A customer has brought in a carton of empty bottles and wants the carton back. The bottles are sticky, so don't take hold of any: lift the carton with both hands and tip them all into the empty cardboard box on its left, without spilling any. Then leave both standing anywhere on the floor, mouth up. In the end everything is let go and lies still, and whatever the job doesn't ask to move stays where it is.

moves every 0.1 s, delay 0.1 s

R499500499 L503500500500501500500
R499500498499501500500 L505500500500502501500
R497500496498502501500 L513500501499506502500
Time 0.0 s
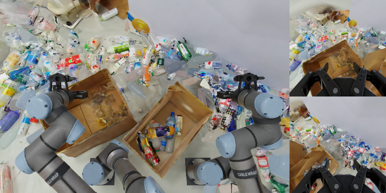C571 R602710328502588547600497500087 L417709327500588548600499500087

R496501493498503501500 L519500502499509503500
R493500490497505502500 L530501503498515505500
R491500487496506502500 L539501504497519506500
R488502482494507502500 L550502505497524508500
R486503479493509503500 L559504505496528509500
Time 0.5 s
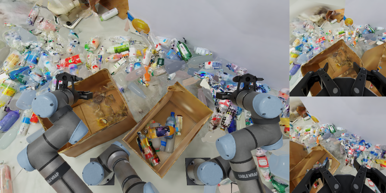C571 R600711326503590544600499496087 L424709328503588546599503489087

R484505476492509503500 L567506505496531510500
R483506475492510503500 L572507506496533511500
R482508474492511503500 L575509506496534511500
R481509473492511503500 L578510506496534512500
R481511473492511504500 L579512506496534512500
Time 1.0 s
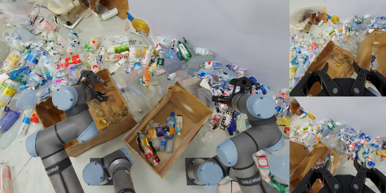C571 R595713319504593537599501486087 L443711329507591541590511458087

R481512472492511504500 L581513506496534512500
R481514472492511504500 L582515507496534512500
R480515471492511504500 L583516507495535511500
R480518471491511504500 L584518507495535511500
R480519470491511503500 L585519507495535511500
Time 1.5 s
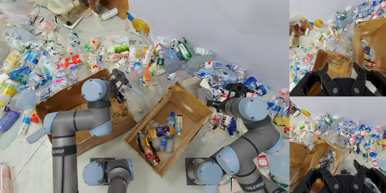C571 R589716311504596528597504475087 L467715331510594533568518429087

R480521470491511503500 L586521506496535512500
R480522470491511503500 L587522506496535512500
R479524469491511503500 L588524506496535512500
R479525469491511504500 L588525507496535511500
R479526469492511504500 L589527507496534511500
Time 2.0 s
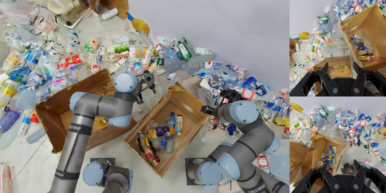C571 R583722302503598519593504464087 L493721334509596525536521409087

R479527469492511504500 L589529507495534511500
R479529469492511504500 L590530507495534511500
R479530469491511503500 L590532507495535512500
R479532468491510503500 L590533506495535512500
R479533468491510503500 L590535506496535512500
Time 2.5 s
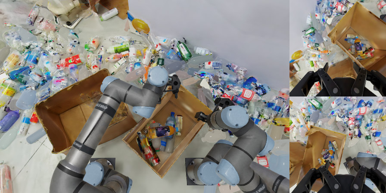C571 R577731293501599511588504453087 L519730336505598518499518402087

R479535468491510503500 L590537506496535512500
R478536469491511504500 L590538506496535511500
R478538469491511504500 L589540506495534511500
R478539470492511504500 L587542506495534511500
R479538473493510504500 L581541505495532511500
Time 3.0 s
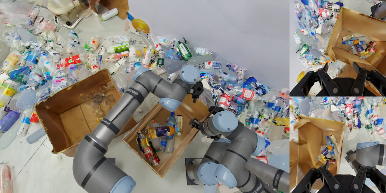C571 R570741284498600501582502443087 L546741338499599513463511408087

R481537475493509503500 L574540505496530510500
R484533479494508503500 L563536504497526509500
R487530482495507503500 L553532503497522507500
R490523487496505502500 L539525502498516506500
R492517490497504502500 L528519502498512504500
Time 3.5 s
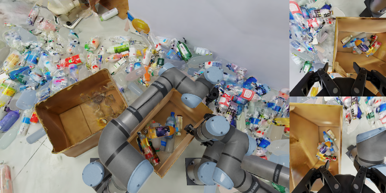C571 R565752276495600495577500436087 L567752340492599510437503423087

R495511494498503501500 L518513501499508503500
R497506496 L511508500499505502500
R498503498 L506505500
R499501499 L503503500
L502502500
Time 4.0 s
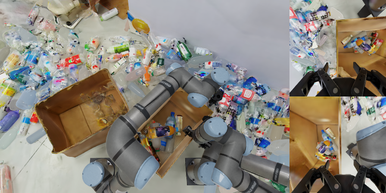C571 R564755274494600493575500433087 L572755340490599509431500428087

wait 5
R499501500 L500501503
R499502500 L500501506
R499510500500499501500 L500510511500500499500
R499518499 L499518515
R500533499 L499533515
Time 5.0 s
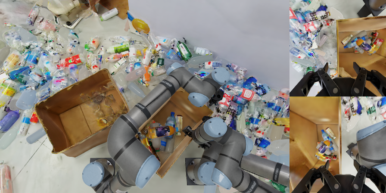C571 R563756274493599493574500433087 L573756341490599509430500429087

R500545499 L499546512
R500552500 L499552509
R500554500 L499555506
R500551500499500500460 L499551504499499499460
R500547500499500500460 L499547502499499499460
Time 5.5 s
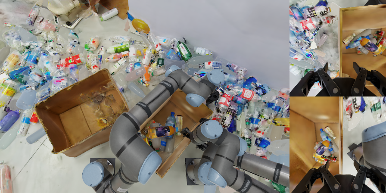C571 R563769274493599492575501434087 L573769345491599509430500429087

R501537500499500500460 L499538501499499499460
R501529500 L499530501
R501519500500500500460 L499519501500500500460
R501511500500500500460 L499511501500500500460
R501505500500500500460 L499505501500500500460
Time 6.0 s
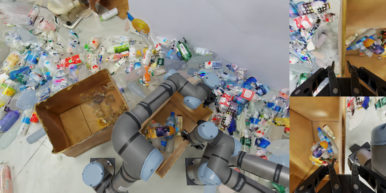C571 R563779274492599492575500434049 L573779345491599509430500428047

R501501500500500500460 L499502501500500500460
R501499500500500500460 L499500500500500500464
R501498500500500500471 L498499500500500500478
R501498500500500500484 L499499500500500500490
R501498500500500500491 L498498500500500500490
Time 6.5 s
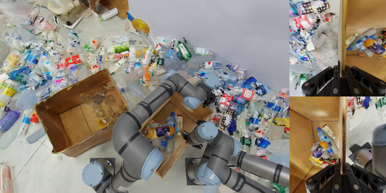C571 R563780274492599492575501434009 L573780345491599509430500429010

R501497500500500500491 L498497500500500500490
R501496500500500500491 L498497500
R500494500 L498494500
R499492500 L497492500
R498487499 L495486500500499500490
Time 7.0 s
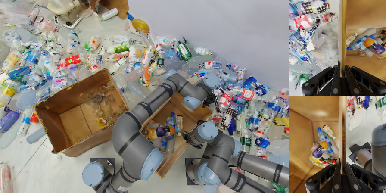C571 R563780274492599492575501434009 L573780345491599509430500429010

R497482499 L494480499
R495474498501499499491 L491470498501498500490
R493467497 L488463498
R491459496502498499491 L485453497502498499490
R489453496502498499491 L483447497502497499490
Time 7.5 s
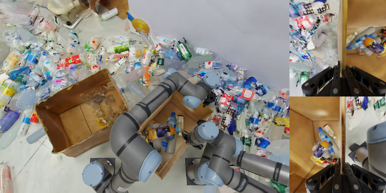C571 R562774274492599492575500434009 L571774344491599509431500428010

R489451496502498499491 L482445497502497498490
R489452496502498499491 L482446497502497498490
R491458497 L484452498502498498490
R492463497 L486458498502498499490
R495472498501499499491 L490467499
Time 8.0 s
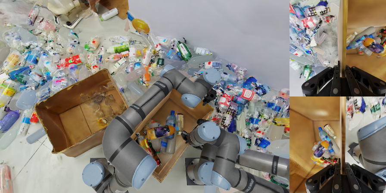C571 R559761272493600494577501436010 L566760343492599510432502427010

R496479498 L492475499
R498487499 L494483500
R499492500 L496489500
R500495500 L497493501
R500497500 L498495501
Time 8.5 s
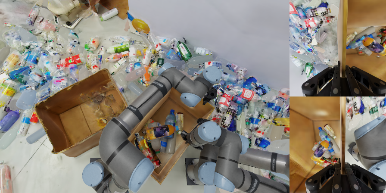C571 R557755272494600494577501436010 L564753343492599511433502426010

L499496501
L499497501
L500498501
hold
hold
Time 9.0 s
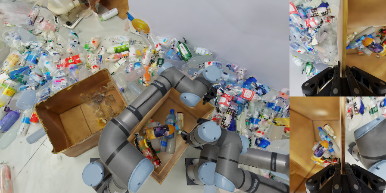C571 R557754272494600495577501436010 L564752343492599511433503426010

hold
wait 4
R499497500 L498497500
R498493500501499500491 L497493500501499499490
R496483499 L494481500
R495474499502498499491 L491471499502498499490
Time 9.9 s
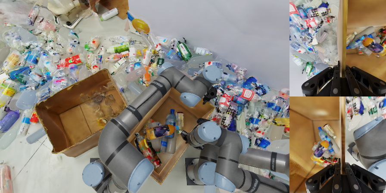C571 R557753272494600495577501436010 L564751343492599511433503426010

R492459498502497499491 L486454499502497498490
R490447498503496498491 L482441499503497498490
R489434499504495497491 L477424500504496497490
R488424501505494496491 L474412501505495496490
R490418504507494494491 L472402504507493494490
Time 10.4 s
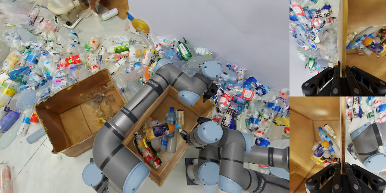C571 R555741271497600497579501439010 L559736342494599514435506424010

R491416507508493493491 L471396506508492493490
R496416514510492492491 L472393511510491491490
R499418519511491491491 L473392515511491490490
R505422527513490489491 L475392521513490488490
R509425534515489487491 L476392525515489487490
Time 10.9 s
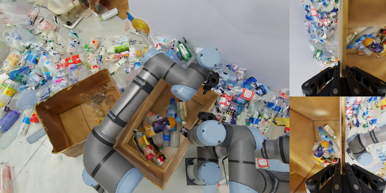C571 R553716274504600506584500445010 L551705345500598522443518420010

R513430544517488485491 L476393531517488485490
R516433551519487484491 L475393535519487484490
R516439562522486483491 L472396540522486483490
R516442570524486482491 L469397543524486482490
R508449579527486484491 L462400545527486483490
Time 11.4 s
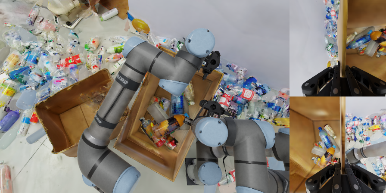C571 R557695287517595525590496456010 L544673354511591540457540419010

R501453585528486485491 L456403546529486485490
R486461590530486489490 L446409544531487489490
R473466593531487492490 L438413542532487492490
R455474592531487496490 L428421537531487496490
R442481591531488499491 L421429533531488500490
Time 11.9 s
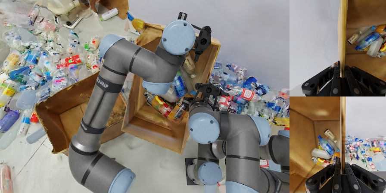C571 R555682313523581554595494468010 L529645368515573567476568431010

R430488586530489502491 L416440527529488502490
R422494581528489504491 L412449522527489504490
R414499573526490506491 L408461516525489505490
R409502567524490506491 L404469512522489506490
R404506558521490505491 L400479506520490505490
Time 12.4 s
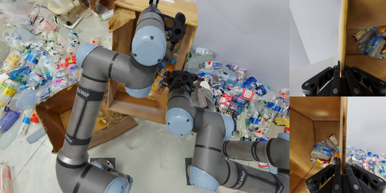C571 R533679338513561578598504480009 L503626376504550587482586452010

R401508550519490505491 L396487502518490505490
R399511542517490503491 L393494497516490504490
R398512536516490503491 L391500493515490503490
R398513531514490502491 L391504489513490502490
R399514526513489501491 L391508486512489501490
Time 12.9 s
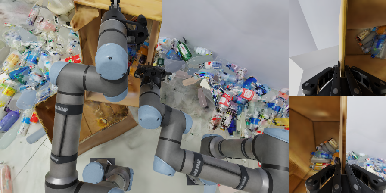C571 R503682352502546589599511492009 L471622376491533594483593466010

R403515524513489500491 L394510484512489499490
R406514523513489499491 L397512483512489499490
R411514523513488498491 L401513481513488498490
R414513523513488498491 L405514480513488498490
R419513523514487497491 L410516478514488497490
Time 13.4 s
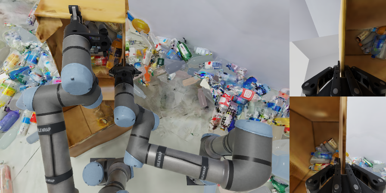C571 R473686360491534594599510506009 L439625372480521596487596476010

R422512524515487497491 L414517477514488497490
R427512524516487498491 L420518475515488497490
R431511523517487498491 L425519473515488497490
R437510521517488499491 L434520470516488498490
R441510519518488499491 L441521467517488498490
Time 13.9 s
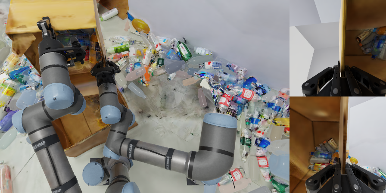C571 R449691366479520596598505521009 L412629364467507594492599490010

R449509514518488501491 L452521463517489499490
R454508511518489502491 L461520460517489501490
R462508505518489504491 L474519456517490503490
R469507500517489505491 L484518453517490504490
R478506494517489507491 L499516450516490506490
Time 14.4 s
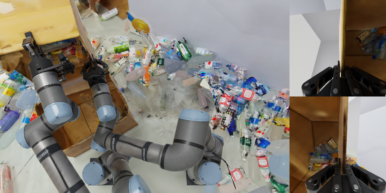C571 R433694371467503594594500533009 L398634353455490589492599507010

R485505490516489509491 L509514448515490508490
R493503486514489510491 L521512448513490509490
R498501483513490511491 L529509449512490510490
R504500482512490512491 L536507451511491511490
R507498480511491512491 L541505453510491511490
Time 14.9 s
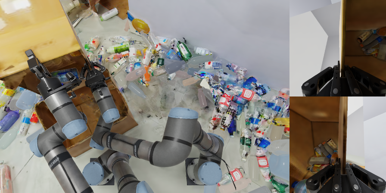C571 R428696368457486589590502544009 L401637337447473581482596521010

R510496480510491512491 L544504455509492511490
R512495480510491512491 L546503457509492511490
R514493480509491512491 L548502459508492511490
R515492481509491512491 L549502461508492511490
R515490481509491512491 L550501463507492511490
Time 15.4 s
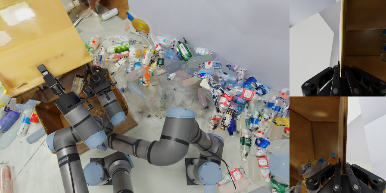C571 R431695362452471583585508552010 L414637323444458572468591528010

R515489482509491513491 L551501464507491511490
R515488483508491512491 L549501467507492511490
R515487484508491512491 L548500469507492511490
R513489487506493510491 L539501476505494509490
R511490490505494508491 L531502482504495507490
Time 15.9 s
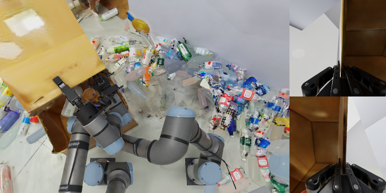C571 R435692357448459575578514561009 L428636312444446563455583532010

R508493493504496505491 L521503489502497504490
R506495496503498503491 L513503495501498502490
R504497498 L508503499
R503498499 L505503501
R503498499 L503502502
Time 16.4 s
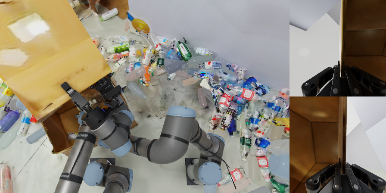C571 R436691355448454572575515565009 L434636308444441559450580533010

R502498499 L503502503
R502498500 L502502503
R502498500 L502502503
R502498500 L502502503
R502498500 L502502503
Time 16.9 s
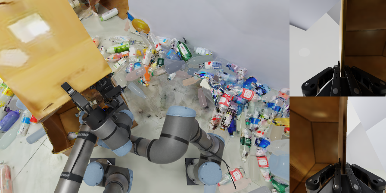C571 R436691355448453571575515565009 L434636307444441559450580533010

R502498500 L502502503
R502498500 L502502503
R502498500 L502502503
R502498500 L502502503
R501500501499501500491 L498503505499501500490
R500501502 L495503507498502499490
R497504505497503497491 L485504514497504497490
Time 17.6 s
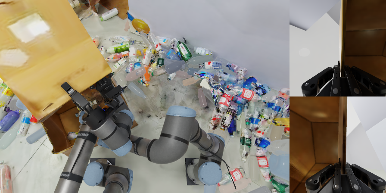C571 R437691355448453571575515564009 L434636308444441559450580533010

R494507508496505494491 L475505520495505494490
R489511512493507490491 L462506530493507491490
R485513516492509487491 L451507538491509488490
R483513520490510485491 L442508546490511486490
R482512523489512484491 L436509551489512484490
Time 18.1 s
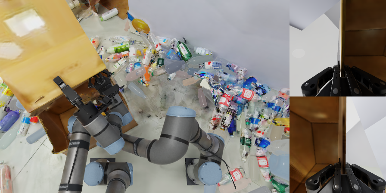C571 R435693358449460576579513560009 L426636314444448565457585531011

R482510525488513483491 L433509557488513482490
R483508526487513482491 L432509561487514481490
R487503527485514482491 L435505569485515481490
R492499527484515482491 L439501575483515481490
R506493523480516484491 L458495580479516483490
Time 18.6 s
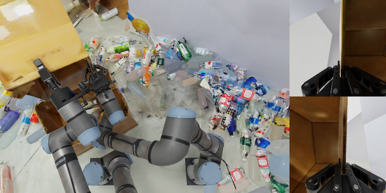C571 R430696366455479587588505547009 L406637331446466577476594524011

R519489518477517486491 L475489584477517485490
R541485506474518490491 L507483581474518489490
R560483495473519494491 L535478577472519493490
R576483483473519497491 L564477567472520497490
R588482476475519500491 L584477558473520500490
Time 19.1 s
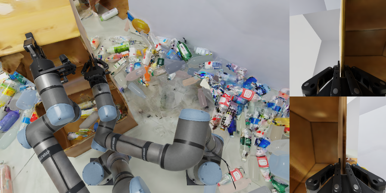C571 R437693370469506595595503531010 L401632355457493590492600504010

R594483471477518502491 L598480547476519502490
R598484469480518503491 L606482539478519504490
R600484470482517503491 L611485532481518504490
R601485471484516503491 L614487528483517504490
R603485473486515502491 L615489524485516503490
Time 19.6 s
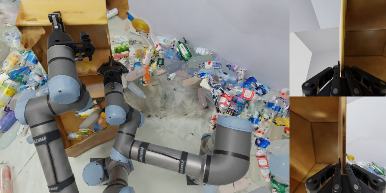C571 R464687363486529595599510511009 L428625369475515596489598481010

R605485474487514501491 L616491521486514503490
R607485474488513500491 L617493518487513502490
R608486474488512500491 L617495516487512501490
R610486471488512499491 L617499513486512500490
R611487468487511498491 L616502510485512499490
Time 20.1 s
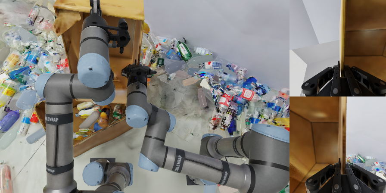C571 R494682355498542591599513496009 L462621375488529595483594470010

R610489462485511496491 L614508505484511498490
R608490456483511495491 L611513501483511497490
R604492447481511494491 L607521495481511495490
R601495440479512493491 L603528491479511494490
R595498431477512493491 L599538485476512494490
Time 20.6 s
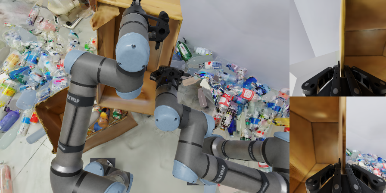C571 R526678343510556582598508483009 L495623376500544590482588456010

R590502424475512493491 L596547480474512495490
R580508417472512495491 L592558474471513496490
R572513411471512497491 L587567469470513498490
R555520408470513501491 L579576463469513502490
R542526407469513504491 L571583459469513506490
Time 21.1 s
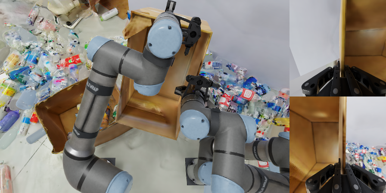C571 R551679320521576562596497471009 L523637370513567573479574436010

R524533409470514508491 L561590456469513511490
R511539412470514511491 L552594454470514514490
R499546419473514514491 L543599455472514516490
R492552425474514515491 L536602456474514517490
R487559434477513516491 L531605459477514517490
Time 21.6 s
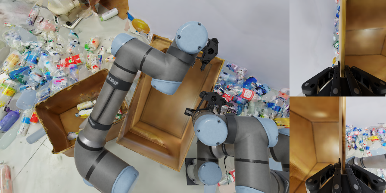C571 R557690294519593533591495459009 L541664357513587547463548421010

R485564441479513516491 L527608462479513517490
R487569451481512514491 L526610467482513516490
R489573459483512513491 L525612472484512515490
R494578468486511511491 L526613478486511513490
R498582475487510510491 L527613483488510511490
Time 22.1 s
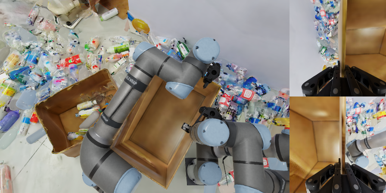C571 R553708277506599510585500448009 L549695346503597526446523419010

R503586483489509508491 L528614488489509509490
R507589488491508507491 L529614492491508508490
R511592493492507506491 L531614496492508507490
R514594497493507505491 L532613499493507506490
R517595501494506504491 L533612502494507505490
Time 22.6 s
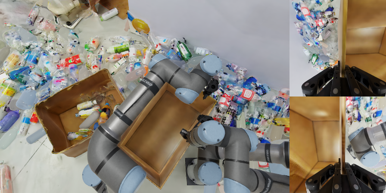C571 R554734272498600499580501440009 L557728342495599515437509423010

R519595503495506504491 L533610504495506504490
R519589504495505503491 L531602505496505503490
R519582505496504502491 L528593506497504502490
R517570505497503501491 L524579505497503502490
R515560504497502501491 L521568505498503501490
